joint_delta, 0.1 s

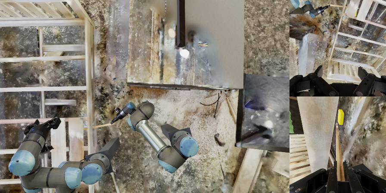R joints 118 40 45 -180 -29 -171, 240 238 -610, -37 79 -49, 15 -47 -87, 18. L joints 73 -127 111 -104 -81 -14, 372 374 441, 52 1 -86, -2 100 1, 88. Camera 293 -75 1390, 6 -4 -100, -26 -97 2

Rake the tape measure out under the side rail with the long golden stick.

R487548440494535501483
